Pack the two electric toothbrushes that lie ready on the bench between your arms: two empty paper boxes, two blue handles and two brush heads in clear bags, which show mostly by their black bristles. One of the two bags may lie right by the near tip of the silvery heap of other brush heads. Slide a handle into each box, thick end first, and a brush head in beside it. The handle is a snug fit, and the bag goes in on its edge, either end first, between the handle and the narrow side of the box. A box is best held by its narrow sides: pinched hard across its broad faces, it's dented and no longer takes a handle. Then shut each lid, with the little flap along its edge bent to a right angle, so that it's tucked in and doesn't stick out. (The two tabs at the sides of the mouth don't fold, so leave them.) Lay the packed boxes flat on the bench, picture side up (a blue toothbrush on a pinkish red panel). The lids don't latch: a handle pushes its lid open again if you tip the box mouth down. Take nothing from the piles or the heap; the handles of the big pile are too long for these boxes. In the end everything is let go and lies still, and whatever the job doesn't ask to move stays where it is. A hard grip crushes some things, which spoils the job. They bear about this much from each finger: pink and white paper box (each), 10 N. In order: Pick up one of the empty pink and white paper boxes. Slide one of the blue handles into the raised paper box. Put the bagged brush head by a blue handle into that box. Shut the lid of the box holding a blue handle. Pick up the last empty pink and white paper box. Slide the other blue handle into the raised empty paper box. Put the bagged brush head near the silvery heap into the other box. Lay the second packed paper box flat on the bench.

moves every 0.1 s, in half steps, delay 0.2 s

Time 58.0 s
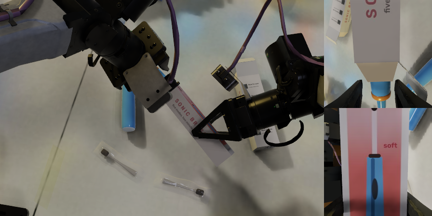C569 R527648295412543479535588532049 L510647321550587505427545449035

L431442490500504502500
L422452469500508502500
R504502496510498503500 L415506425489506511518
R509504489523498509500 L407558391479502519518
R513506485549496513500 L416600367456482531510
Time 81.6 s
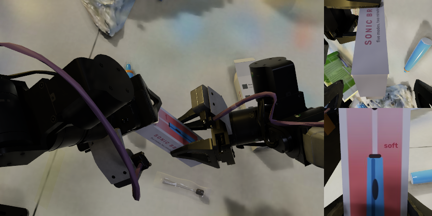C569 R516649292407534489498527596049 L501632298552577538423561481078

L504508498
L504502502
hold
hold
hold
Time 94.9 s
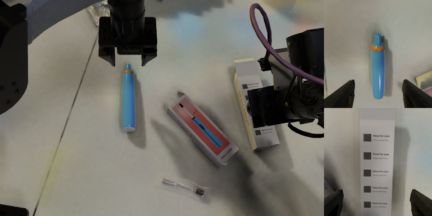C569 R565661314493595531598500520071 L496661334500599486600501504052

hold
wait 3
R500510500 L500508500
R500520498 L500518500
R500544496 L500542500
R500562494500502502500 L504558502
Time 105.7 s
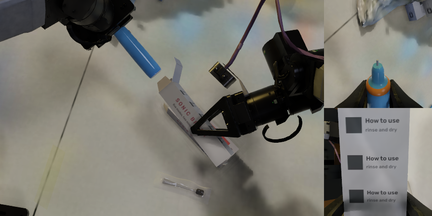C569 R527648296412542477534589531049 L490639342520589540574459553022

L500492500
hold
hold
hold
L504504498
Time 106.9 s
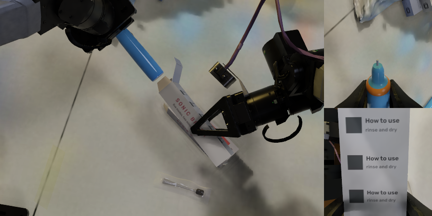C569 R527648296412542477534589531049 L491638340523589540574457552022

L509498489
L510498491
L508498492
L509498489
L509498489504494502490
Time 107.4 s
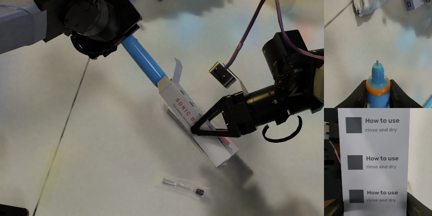C569 R527648296412542477534589531049 L493639338524589540574457551022

L508498492504494502490
L508500492
L506500492502494502490
L506500492
L507500488
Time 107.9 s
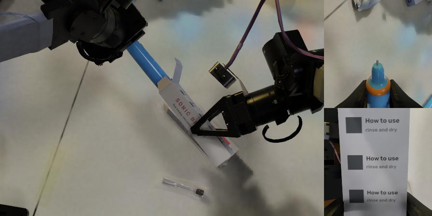C569 R527648296412542477534589531049 L495640336523589540574457552022

L509502485
L507502490
L502502494
hold
hold
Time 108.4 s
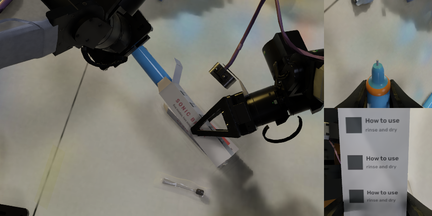C569 R527648296412542477534589531049 L498640334524589540574457551022

hold
hold
hold
hold
hold
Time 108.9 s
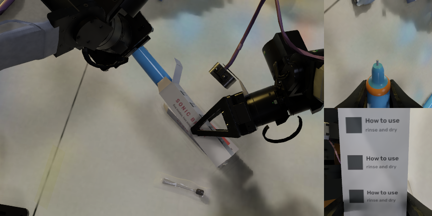C569 R527648296412542477534589531049 L497640334523588541574457552022

hold
hold
hold
hold
L504504498498504498490
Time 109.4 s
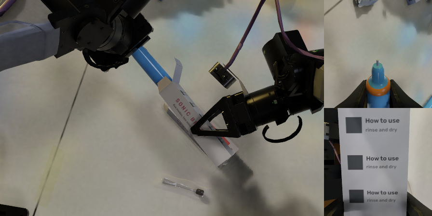C569 R527648296412542477534589531049 L497640334522588541573457553022

L510510493494504494490
L517518489490508493490
L525522484485510489490
L531526480483512487490
L535528478481512487490
L537530476481512487490
L538532472481512489490
L540528470485510491490
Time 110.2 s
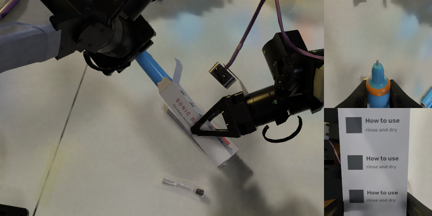C569 R527648296412542477534589531049 L500642331527589536573456553022

L540526468487510491490
L531522476490508493490
L525520480490506495490
L523518483492504496490
L525520480492504496490
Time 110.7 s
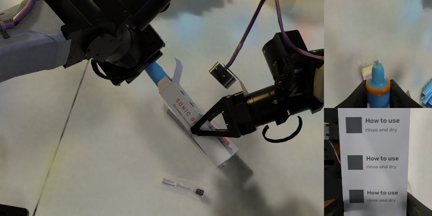C569 R527648296412542477534589531049 L505644327532590530573456552022

L525518480492504496490
L523518483492504496490
L521518483492504496490
L521518485492504496490
L517518487492504496490
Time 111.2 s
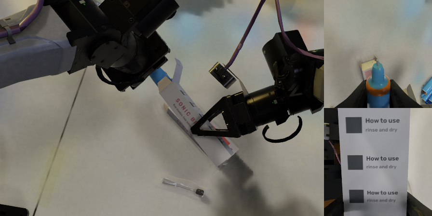C569 R527648296412542477534589531049 L507645324533590529573456552022

L513516491494504496490
L512516493494504498490
L512514493494504498490
L512514493494504498490
L510512493494504498490
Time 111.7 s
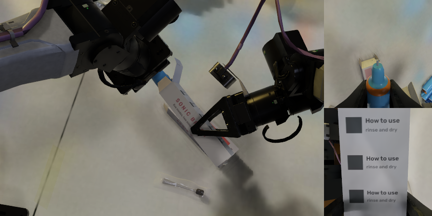C569 R527648296412542477534589531049 L508645323534590528573456553022

L508508496
L504504496
hold
hold
hold
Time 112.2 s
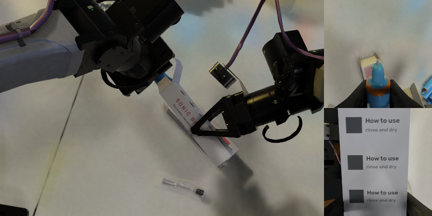C569 R527648296412542477534589531049 L509647323535590526573457553022

hold
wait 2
L498500500500500502514
L498500502500500502514
L498500500500500502513
hold
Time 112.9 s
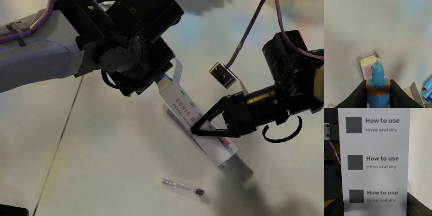C569 R527648296412542477534589531049 L509647323535590525573457553028

hold
L500496502
L498490502
L496484500
L480460497
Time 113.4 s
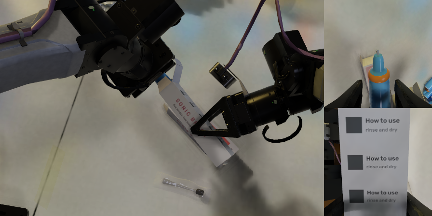C569 R527648296412542477534589531049 L509647322534591525573458553035

L465434492
L459414484504508498500
L457398479506516496500
R498500502502502500500 L468424464510538497500
R498502502504502502500 L479454451512558501500
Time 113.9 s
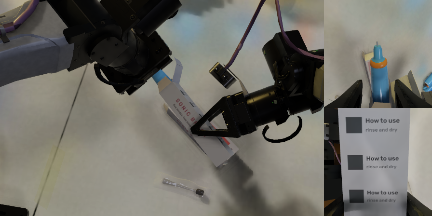C569 R527648296412542477534589531049 L506640321534591524575458551035

R499508510516506503500 L494488434516584505518
R501512512524510507500 L504506426522600505518
R501516522541514510500 L511520417526612504510
R500512538555516511500 L517520415530618500500
R499508556573516512500 L523520422534620496500
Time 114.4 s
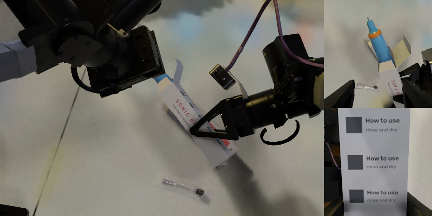C569 R527650296411542481534587535049 L504633312541590515589457513053

R500506570583516511500 L528520428538622492500
R501494586603508508500 L530526432539622490500
R504480598618498503500 L530532434541622487500
R506462594614484499500 L532544438543620489500
R509456578602472496500 L532554440544620491500
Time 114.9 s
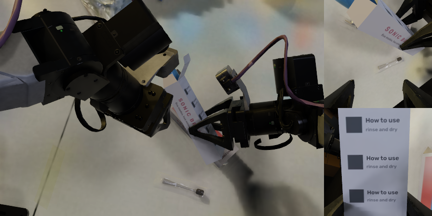C569 R527655302408540502532570564049 L508640297544590498573462443053

R507466556574472494500 L537568446544618493500
R504476528548476495500 L535576448546618495500
R502496500524484497500 L533576456544608495500
R501504488508490498500 L530572464542598495500
R502504492504494500500 L523554483536574496500
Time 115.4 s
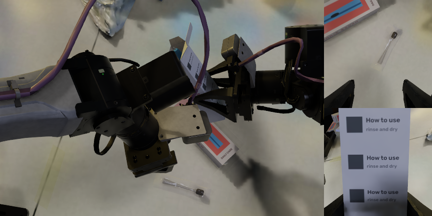C569 R528647315408537510522529593049 L514652284538591487513481403053

L516540493528554496500
L508522502520530495500
R500496502 L504512504512516495500
R500494502 L500508506508508496500
R500496502 L498508504
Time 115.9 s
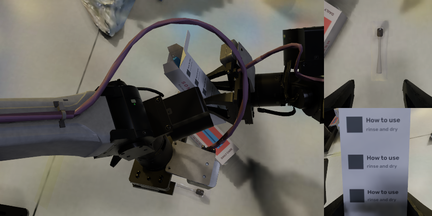C569 R528648314408538508519527594049 L517660279533593487472496404053

L498508502
L496508502
L498506502
hold
hold
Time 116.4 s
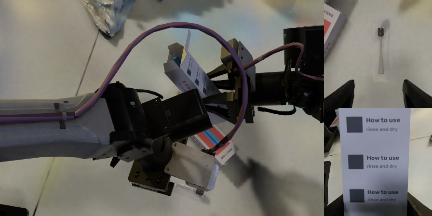C569 R528648314408537508519526595049 L517662280533593488470499405053

hold
hold
hold
hold
L498508498
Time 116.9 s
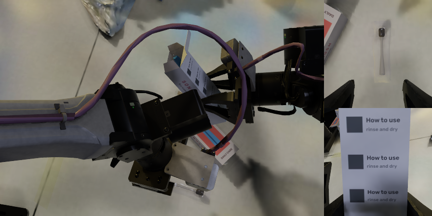C569 R528648314408537508519526595049 L517662280534593488470499405053

L500518498
L500542496
L506556496
L506556496
L510552495
L512542497
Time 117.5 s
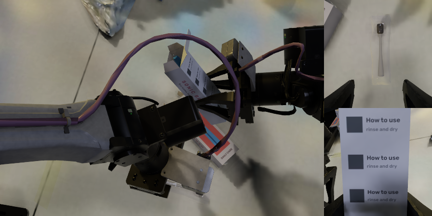C569 R528648314408537508519526595049 L516668279534593488469499405053

L514538497
L510536497
L508530498
L508526498498500500500
L506526498
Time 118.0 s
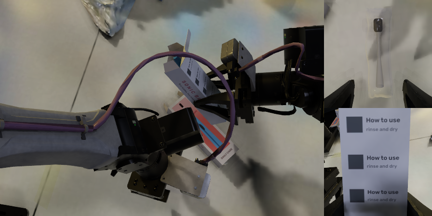C569 R528648314408537508519526595049 L517675279534593488468500405053

L504528496
L502528494
L502522494
L502516494
L502512496
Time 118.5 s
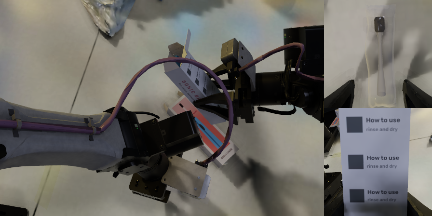C569 R528648314408537508519526595049 L517679279534593489468500405053

L500510496
L498512494
L498510494
L498506496
L496506496
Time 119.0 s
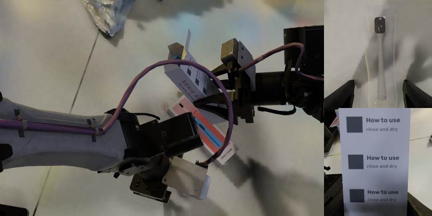C569 R528648314408537508519526595049 L518679279535593489468500405053

L496506496
L496506496498500504460
L496506496498500504460
L494506496498500504475
L490506497498500504492
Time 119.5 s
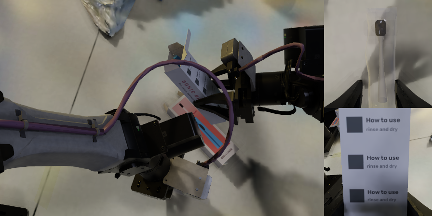C569 R528648314408537508519526595049 L519679279536593489468501405026

L490506497498500504493
L490506497498500504493
L490506497
L490506497
L492506496
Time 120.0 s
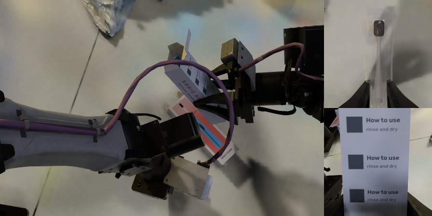C569 R528648314408537508519526595049 L519679279536593489469501405018

L490506497
L492506496
L490506497
L490506497
L490506497
L490494497
L492484496
R502504500504496498500 L488452495500502506490
R504508500508492496500 L488420495502504504490
R506518492518476493500 L469390490516516503490
R507524482525464488500 L459370488530528498490
R476514429518460493500 L438348496552548495490
R444502375504462498500 L418342505566560494490
R429488360488476503500 L404336528576564495490
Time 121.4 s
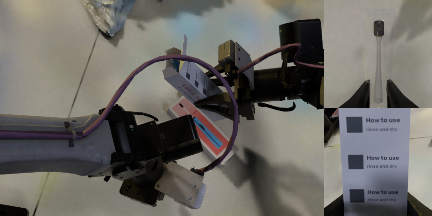C569 R528651315409540503510517598049 L512668275529595490461502408018

R429470378482488507500 L393338547580564495490
R452464437487502509500 L394344570580558497490
R468470474490508507500 L401342586580556497490
R484478495494508504500 L416338603576548493490
R492486498496506502500 L425336617574542492490
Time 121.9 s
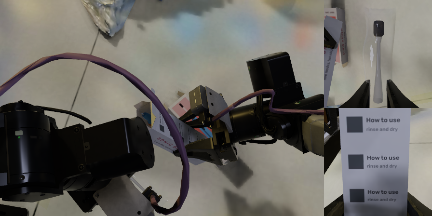C569 R517650292409539487496524597049 L495640278535592516431537437018

R494488498 L442356604566536492490
R496492494 L461376586558532493490
R498492492 L491420547544526493490
R498492492 L515450515534522492490
R498494494 L526466496525516488490
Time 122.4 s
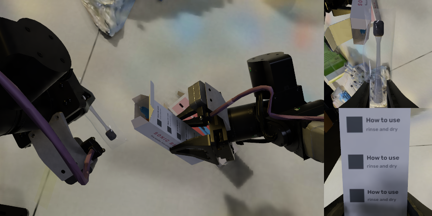C569 R516649293408537489499528596049 L483617297542582539424555467018

L528472496521508487490
L516470505517500487490
L509464513515496485490
L505462516513494483490
L505464516513494483490
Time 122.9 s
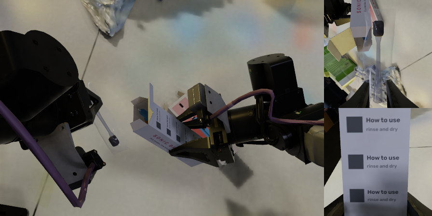C569 R516648292408537489499527596049 L486617295545580539419555479018

L505464514511494483490
L503464514511494485490
L503466512509496485490
L502474508507498490490
L502482506506498492490
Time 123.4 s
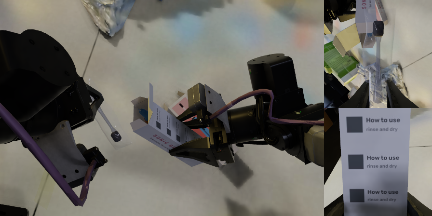C569 R516648292408537489499526596049 L486616296546578542421558480018

L502490502
L500496502
hold
hold
hold
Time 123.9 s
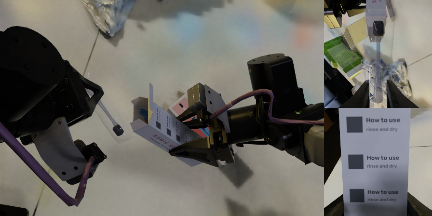C569 R516648292408537489499526596049 L487613297549574545424562481018

L496496506504498502490
L493494512506494504490
L487490523512490505490
L486486529516486505490
L486484531518486505490
L488482529516488503490
L491486523512490501490
L499492518516488503490
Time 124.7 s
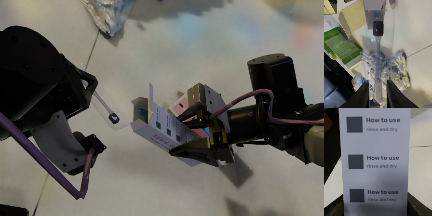C569 R516648292408537489499526596049 L484612301544572554424562480018

L505498516520486505490
L505504514520484505490
L505514514516484507490
L505520514514482507490
L505516510510486505490
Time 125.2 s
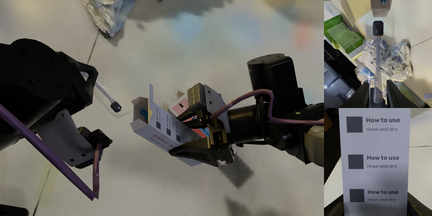C569 R516648292408537489499526596049 L485610303540566563425563482017

L500512508508490506490
L496508508504494504490
L498508506502496504490
L500510502
L498512502
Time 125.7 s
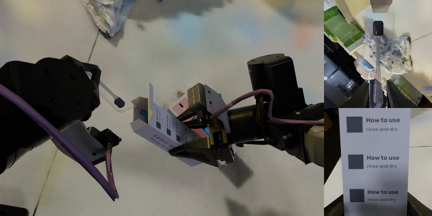C569 R516648292408537489499526596049 L485611304536563569425563481017

L498512502
L500510500
L502504500
hold
hold
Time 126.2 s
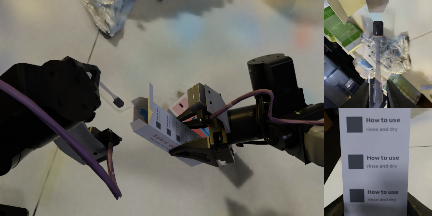C569 R516648292408537489499526596049 L485612304534564569424562480017

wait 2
L504502498
L508506496
L510510493
L512514493
L508512496
L508512496
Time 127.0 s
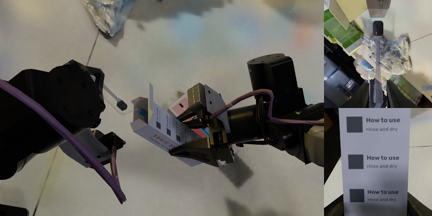C569 R516648292408537489499526596049 L487613303534564569424562481017

L508510496
L508510496
L508510494502498500490
L508512494
L508510494502496500490
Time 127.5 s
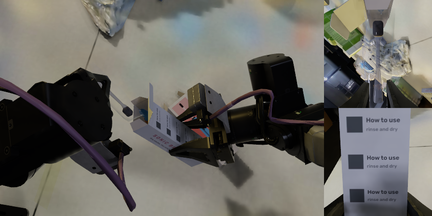C569 R516648292408537489499526596049 L489615302534564569424562481017

L508510496502494502490
L508510496504494502490
L506508496504494500490
L504508496504494500490
L504510498504494500490
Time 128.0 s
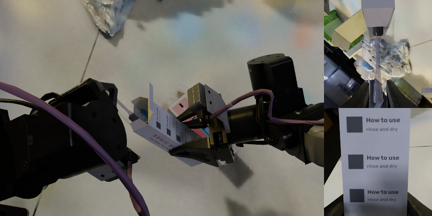C569 R516648292408537489499526596049 L491617300533563570423561482017

L504510498504494502490
L506512498504494502490
L506510498504494502490
L506510498504494502490
L504510498504494502490
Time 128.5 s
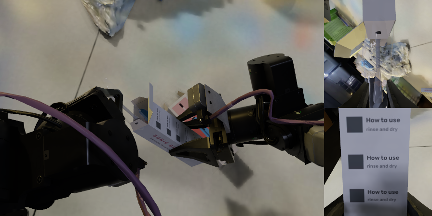C569 R516648292408537489499526596049 L493619299532561572423562482017

L506512498504494500490
L504512498504496500490
L506512498504496502490
L506512498504494502490
L506510498504494502490
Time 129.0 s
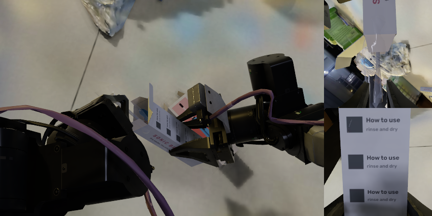C569 R516648292408537489499526596049 L495621297531560574424562481017

L506510500504494502490
L506508500504494500490
L506508500504496500490
L506508498506496502490
L506510498506494502490
